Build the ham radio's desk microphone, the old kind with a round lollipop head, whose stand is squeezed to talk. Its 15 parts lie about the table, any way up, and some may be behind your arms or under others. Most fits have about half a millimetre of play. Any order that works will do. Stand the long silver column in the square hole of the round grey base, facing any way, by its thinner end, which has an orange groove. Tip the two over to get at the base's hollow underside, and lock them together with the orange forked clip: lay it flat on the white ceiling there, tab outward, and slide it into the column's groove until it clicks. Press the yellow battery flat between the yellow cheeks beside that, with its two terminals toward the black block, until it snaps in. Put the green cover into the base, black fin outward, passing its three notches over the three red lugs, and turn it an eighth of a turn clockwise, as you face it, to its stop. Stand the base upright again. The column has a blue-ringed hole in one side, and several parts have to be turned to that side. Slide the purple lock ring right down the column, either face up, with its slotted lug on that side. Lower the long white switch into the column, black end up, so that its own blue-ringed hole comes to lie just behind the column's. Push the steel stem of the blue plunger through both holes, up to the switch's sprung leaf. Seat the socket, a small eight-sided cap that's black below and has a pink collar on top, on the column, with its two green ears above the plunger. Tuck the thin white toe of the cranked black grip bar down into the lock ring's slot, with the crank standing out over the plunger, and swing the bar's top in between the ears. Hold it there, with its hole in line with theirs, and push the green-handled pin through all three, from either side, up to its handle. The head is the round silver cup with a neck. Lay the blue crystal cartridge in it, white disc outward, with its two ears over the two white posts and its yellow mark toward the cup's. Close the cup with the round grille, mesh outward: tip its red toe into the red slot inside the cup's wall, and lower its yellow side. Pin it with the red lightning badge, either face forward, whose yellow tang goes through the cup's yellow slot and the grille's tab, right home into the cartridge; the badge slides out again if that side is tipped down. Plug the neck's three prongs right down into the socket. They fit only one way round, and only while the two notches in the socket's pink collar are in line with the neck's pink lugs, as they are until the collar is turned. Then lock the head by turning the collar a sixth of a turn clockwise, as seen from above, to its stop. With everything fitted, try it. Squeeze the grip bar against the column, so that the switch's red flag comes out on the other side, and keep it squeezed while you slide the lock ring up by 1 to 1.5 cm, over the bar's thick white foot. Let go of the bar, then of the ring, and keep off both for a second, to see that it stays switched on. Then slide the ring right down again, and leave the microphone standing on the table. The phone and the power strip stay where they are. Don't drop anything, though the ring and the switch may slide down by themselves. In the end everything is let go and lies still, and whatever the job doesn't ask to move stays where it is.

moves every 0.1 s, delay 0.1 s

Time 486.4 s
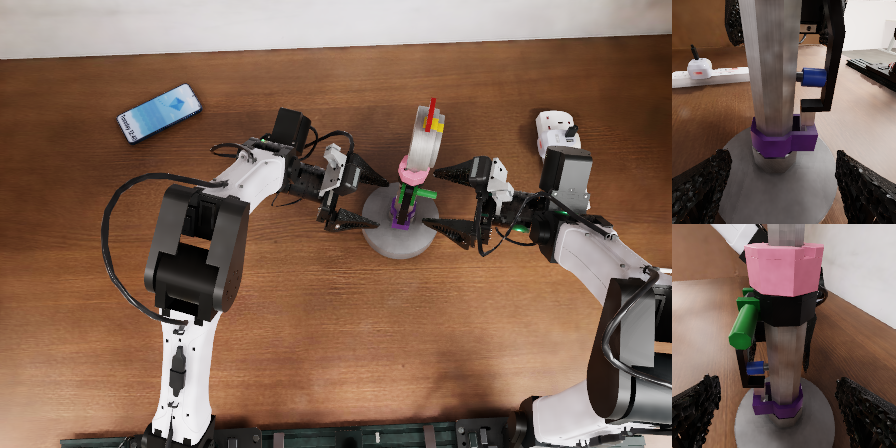C569 R535690334406520526527501596078 L520706337595519477477499403076

R498499496502497502500
R498499496501497503500
R498500496500498503500
R499500496
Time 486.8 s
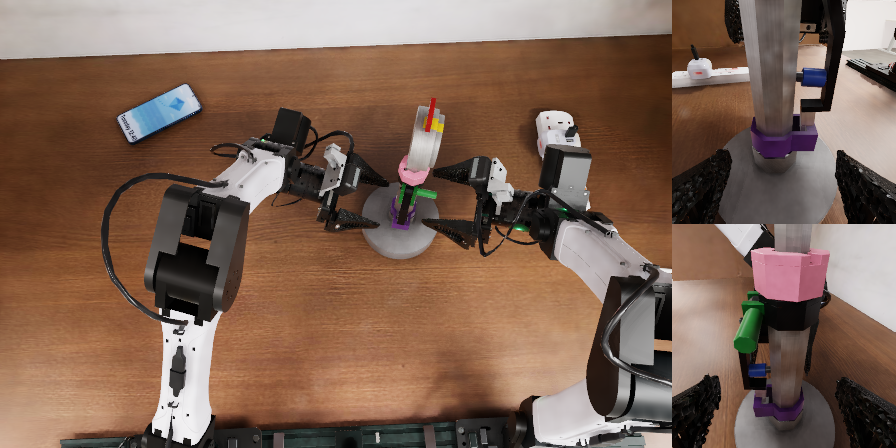C569 R535689334405519524525499597078 L520706337595519477477499403076

R499501496
R499503496
R500504497
R500504497
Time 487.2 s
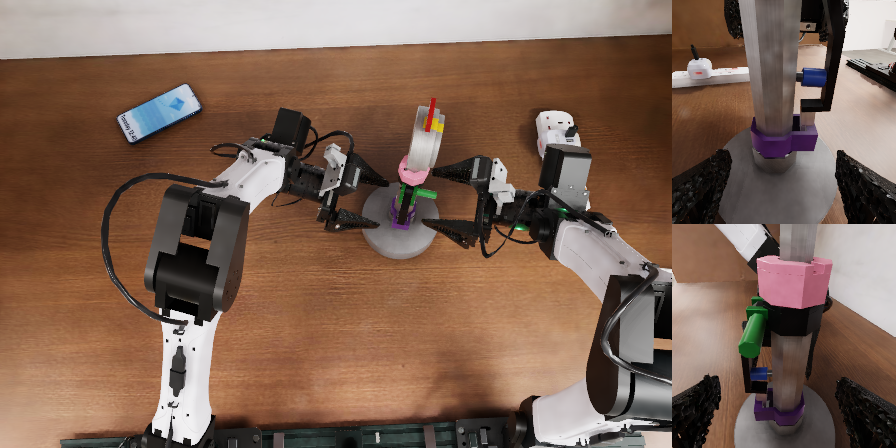C569 R535688334404517523524499597078 L520706337595519477477499403076

R500503498
R500502499
hold
hold
